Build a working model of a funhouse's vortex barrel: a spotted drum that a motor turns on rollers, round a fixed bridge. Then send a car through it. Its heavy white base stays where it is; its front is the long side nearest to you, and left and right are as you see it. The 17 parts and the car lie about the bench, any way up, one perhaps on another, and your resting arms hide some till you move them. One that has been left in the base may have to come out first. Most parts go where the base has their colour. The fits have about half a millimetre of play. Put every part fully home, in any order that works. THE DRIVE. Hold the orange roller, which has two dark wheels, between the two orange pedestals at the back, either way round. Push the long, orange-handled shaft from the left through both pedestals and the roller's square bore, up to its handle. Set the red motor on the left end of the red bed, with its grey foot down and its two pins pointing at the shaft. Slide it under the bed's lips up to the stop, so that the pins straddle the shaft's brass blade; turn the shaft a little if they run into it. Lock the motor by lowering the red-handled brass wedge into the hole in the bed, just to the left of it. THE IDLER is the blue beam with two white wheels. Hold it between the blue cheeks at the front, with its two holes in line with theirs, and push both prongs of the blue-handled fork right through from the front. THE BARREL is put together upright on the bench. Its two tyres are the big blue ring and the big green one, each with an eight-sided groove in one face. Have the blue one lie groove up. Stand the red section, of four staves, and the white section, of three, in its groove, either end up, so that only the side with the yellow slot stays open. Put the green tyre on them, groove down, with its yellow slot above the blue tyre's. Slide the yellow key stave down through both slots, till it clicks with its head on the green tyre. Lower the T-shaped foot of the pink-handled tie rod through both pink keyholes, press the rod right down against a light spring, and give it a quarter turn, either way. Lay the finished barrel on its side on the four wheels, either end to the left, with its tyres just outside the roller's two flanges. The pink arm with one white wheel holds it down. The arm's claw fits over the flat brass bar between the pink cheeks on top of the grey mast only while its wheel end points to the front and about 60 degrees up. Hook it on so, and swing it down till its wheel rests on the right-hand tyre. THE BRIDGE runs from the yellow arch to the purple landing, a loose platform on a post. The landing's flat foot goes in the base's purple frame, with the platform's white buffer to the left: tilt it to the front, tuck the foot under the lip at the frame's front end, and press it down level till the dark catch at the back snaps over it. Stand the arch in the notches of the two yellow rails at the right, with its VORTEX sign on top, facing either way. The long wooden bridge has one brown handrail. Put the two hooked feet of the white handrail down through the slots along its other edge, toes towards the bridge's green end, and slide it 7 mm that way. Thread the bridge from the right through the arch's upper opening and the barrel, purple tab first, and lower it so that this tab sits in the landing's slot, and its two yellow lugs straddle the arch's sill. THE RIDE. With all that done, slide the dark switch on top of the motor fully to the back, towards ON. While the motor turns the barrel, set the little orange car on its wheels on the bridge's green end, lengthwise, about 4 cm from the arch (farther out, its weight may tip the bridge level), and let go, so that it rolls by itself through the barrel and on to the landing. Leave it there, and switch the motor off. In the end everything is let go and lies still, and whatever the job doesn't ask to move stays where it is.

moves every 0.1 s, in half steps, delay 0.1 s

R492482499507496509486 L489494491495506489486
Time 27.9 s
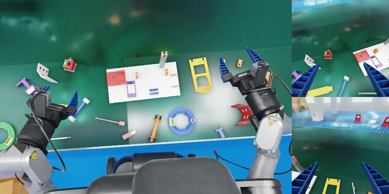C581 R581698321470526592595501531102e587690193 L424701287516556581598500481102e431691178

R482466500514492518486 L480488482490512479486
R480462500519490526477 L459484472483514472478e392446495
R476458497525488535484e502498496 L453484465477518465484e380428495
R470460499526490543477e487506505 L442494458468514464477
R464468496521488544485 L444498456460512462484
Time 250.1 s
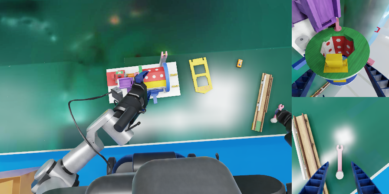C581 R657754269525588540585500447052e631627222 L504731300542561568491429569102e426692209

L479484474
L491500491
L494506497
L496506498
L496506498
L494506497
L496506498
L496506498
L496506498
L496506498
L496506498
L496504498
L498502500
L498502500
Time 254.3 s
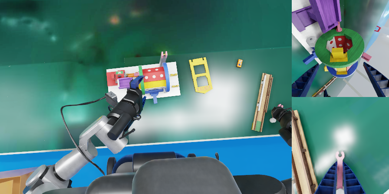C581 R658765274524589540585501447011e629638225 L499728295541562567497427568102e420690205

R464442516504508517490 L483480474519530530500
R428442531507510525490 L481478472521534534500
R408442537509512533490 L479476474523536535500
R391444543508512539490 L480476476525538535500
R391444547508512539490 L484474478524538537500
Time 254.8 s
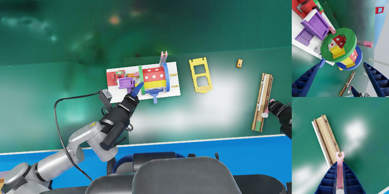C581 R637751280505590542575525439011e630625224 L493722288543562566542422546102e407679209

R384446548506510541490 L488474483524538537500
R385446546504510541490 L489474487525538535500
R387446546502510540490 L491474493525538535500
R385448544500508540490 L494472495525538535500
R387448546500506540490 L500472502525538533500
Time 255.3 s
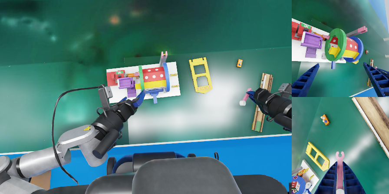C581 R606738292474586545553551433011e630620227 L490716285545561565576436508102e398667216

R385448546498504540490 L503474506525538533500
R379450544494502540490 L505472513525538533500
R377450543494500540490 L508472515525538533500
R379450546492498537490 L512472523527538533500
R381452546490498537490 L513472526525538533500
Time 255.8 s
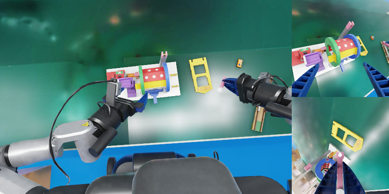C581 R578727301449575542532562428011e627622233 L490710288548561563588462470102e395657225

R381450546490496535490e482534540 L513472532525538533500
R381452544488494535490e477540544 L516470536527538533500
R381450546486492535490 L518472540527538533500
R381452546485492533490 L520472540527538531500
R383452546485490529490 L518474540525536529500
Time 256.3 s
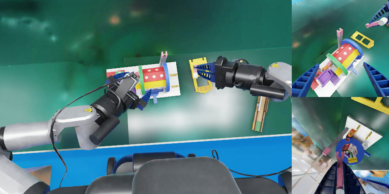C581 R547715312425559530515559421011e621630245 L494703296551562560576500435102e397646237

R385456542485488529490 L518476538523534529500
R403470538488490523490 L515480532520526522500
R422486530488492517490 L516482524514522516500
R454502521493494509490e461540524 L511492509507512509500
R476512514497498506490e475536511 L506496505
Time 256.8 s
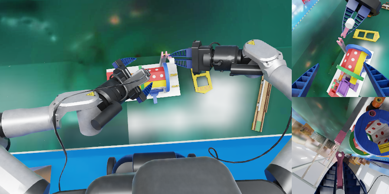C581 R521707320412545515512551415011e607639259 L497698305552562558555527421102e401638244

R493510507 L502502498
R500506500 L502502496
L502502496
hold
L502502498
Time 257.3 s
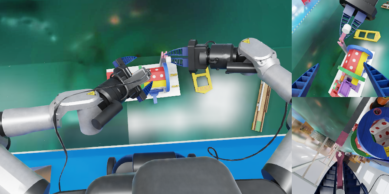C581 R520709321411543515510551414011e605643261 L498698304552562558555527421102e401637245

L502502498
L502500498
L504500496
L504500496
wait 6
R500502502
R499506506
R497508506500500498490
R496510504
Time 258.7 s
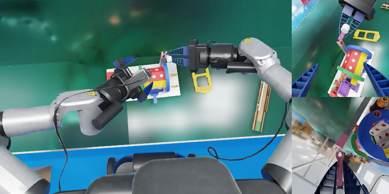C581 R520709322411543516510551414011e604643261 L498698304552562558555527421102e401637245

R495510506
R496510504
R496510502
R496510504
R498512504
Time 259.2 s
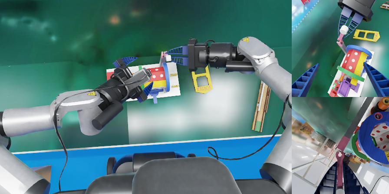C581 R520711324411543516510551414011e602645261 L498698304552563558555527421102e401637245

R500510502
R500510500
R500510500
R500510502
R500512502
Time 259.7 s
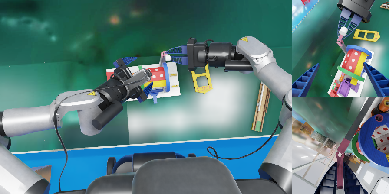C581 R519712324411543515510551415011e601646262 L498698304552563558555527421102e401637245

R500500500
R500500500500500500490
hold
hold
hold
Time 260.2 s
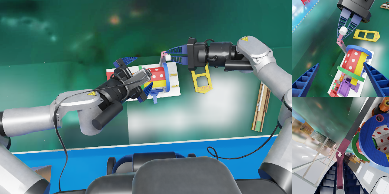C581 R520712324411543515510551415011e601646262 L498698304552563558555527421102e401637245

hold
R498504498
R498504496
R498504496498500498490
R501506494
R500500500500500500490
hold
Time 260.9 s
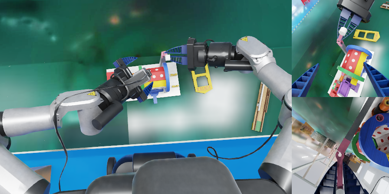C581 R519712324411543516510551414012e601646262 L498698304552563558555527421102e401637245

hold
hold
hold
R498500496
R498498496500500498490
R501498494
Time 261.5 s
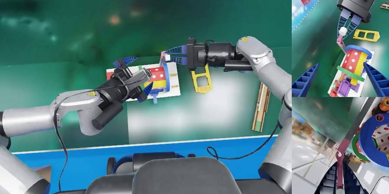C581 R519712324411543516509551414012e601646262 L498698304552563558555527421102e401637245

R499498490
R499500490
R501502492
R501502494
R500502498
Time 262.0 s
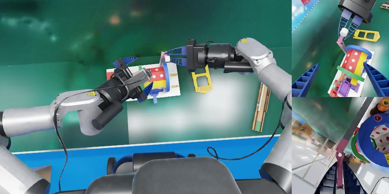C581 R519712323412544516510551414012e602645262 L498698304552563558555527421102e401637245

hold
hold
hold
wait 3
R498502502
R500502504
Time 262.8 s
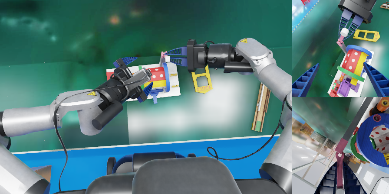C581 R519712323411544516510551414012e602646262 L498698304552563558555527421102e401637245

R500504504
R500504502
R500504502
R500506504
R500506504
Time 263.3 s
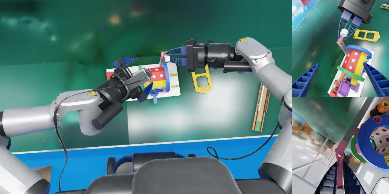C581 R519713324411544516510551414012e601647262 L498698304552563558555527421102e401637245

R500506504
R500506504
R500506504
R500504502
hold
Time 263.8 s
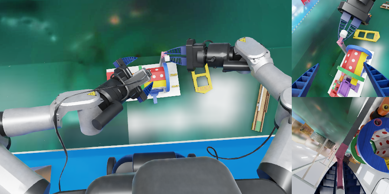C581 R519715325411544516510551414012e599648262 L498698304552563558555527421102e401637245

hold
hold
R500500500506500501508
R500500498514500501500
R500502496522500502500
R500502496524500503500
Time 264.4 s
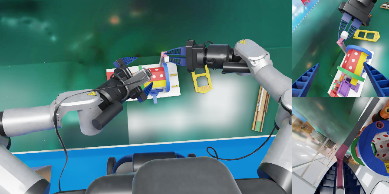C581 R519715324411541519510560420012e601650261 L498698304552563558555527421102e401637245

R501502494524500503500
R503504494526500505500
R502504496526502505500
R500504496524502504500
R500502496524502504500
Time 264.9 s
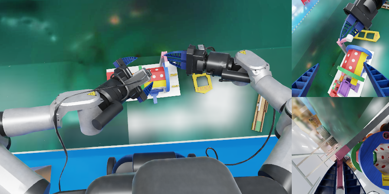C581 R519716323410533528509577437012e604655255 L498698304552563558555527421102e401637245

R500504498524502504500
R500504498524502504500
R500504498526500505500
R500504498526500505500
R500504498524502504500
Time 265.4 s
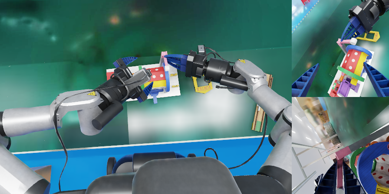C581 R519717322409522535506591458012e604663250 L498698304552563558555527421102e401637245

R500504498524502504500
R500504498524500504500
R500504500526500505500
R500504502526500505500
R500504502524502504500
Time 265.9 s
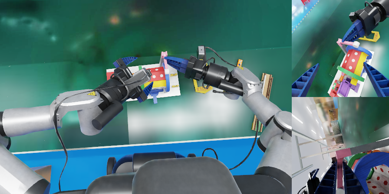C581 R519719322408511539503598481012e599670247 L498698304552563558555527421102e401637245

R500504502526502503500e467532490
R500502500522500504500
R502502502517502506500
R500500502510500501500
hold
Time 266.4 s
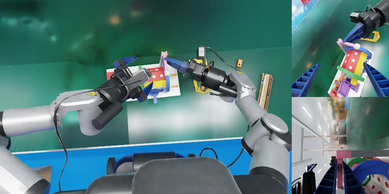C581 R520720322409501540501600498012e592676246 L498698304552563558555527421102e401637245

hold
hold
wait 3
R500498502500500500514
R500498500500500500509
hold
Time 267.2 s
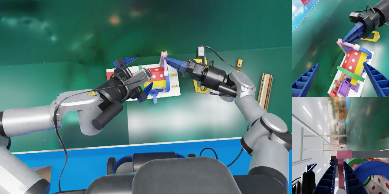C581 R519719322408501540501600499022e592676246 L498698304552563558555527421102e401637245

R506504501
R514506497
R521506494
R538504486
R548504481
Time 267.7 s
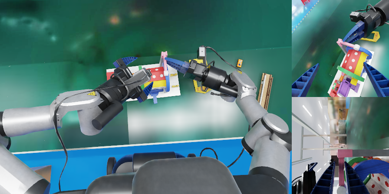C581 R521719320408501539501600499021e594675245 L498698304552563558555527421102e401637245

R550504483
R544504484
R527502491
R512502497
R504500500
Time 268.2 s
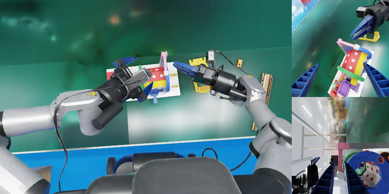C581 R529719317408501539501600499021e598674243 L498698304552563558555527421102e401637245

R506504503
R508504503
R506504503
R504502500
R504502500
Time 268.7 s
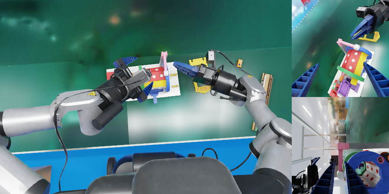C581 R529719317408502540501600499021e600674242 L498698304552563558555527421102e401637245

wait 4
R512510497503504488527
R523520492508506479527
R536528484513506467540
R542538480516508459529
R549540477519510456540
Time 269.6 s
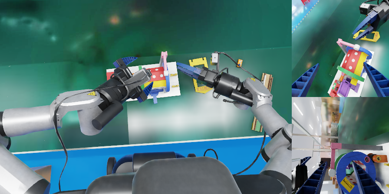C581 R534725316412515545520598506066e607671236 L498698304552563558555527421102e401637245

R551542475521512452530
R551542473521510450516
R549542473519510452500
R551542473521512452500
R551544473521512450500
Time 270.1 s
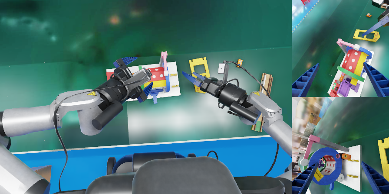C581 R548736311431541559563575520101e619664223 L498698304552563558555527421102e401637245

R551544473519512452500
R549542475519512452500
R545542475521514454500
R541542474521512456500
R543542476519514458500e462542440
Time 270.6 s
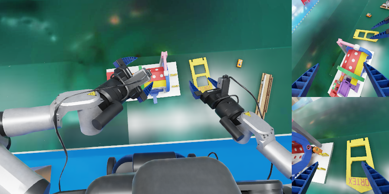C581 R562748305462553575592533524101e618668207 L498698304552563558555527421102e401637245

R541540478516514459500
R528532481513510469500
R526528483510508477500
R517518492505506488500
R505510494
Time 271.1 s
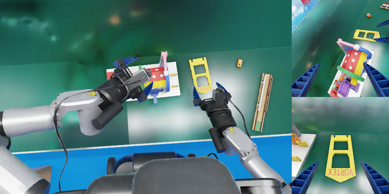C581 R571756301485550585598500518101e608678195 L498698304552563558555527421102e401637245

hold
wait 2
R496512520
R492524539
R486526555
R484530557
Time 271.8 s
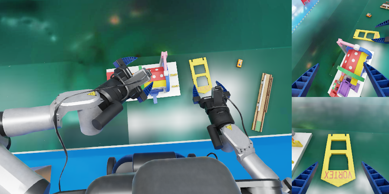C581 R571760306486551585599499517101e605681198 L498698304552563558555527421102e401637245

R487526549
R490518541
R495510530
R494506519
R497502510500500500493
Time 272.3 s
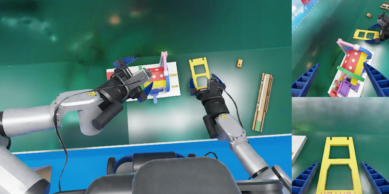C581 R569765315485551585599500517101e599686206 L498698304552563558555527421102e401637245

R495500506500500500493
R498498504500500500460
R500498504500500500460
R500498502500498498460
R500498502500498498460
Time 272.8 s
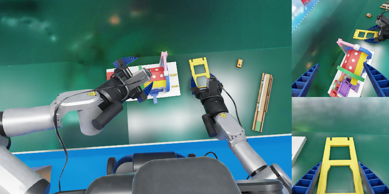C581 R568766316486551585599500517084e598686207 L498698304552563558555527421102e401637245

R502498502500498500460
hold
hold
R504498502
R504498502
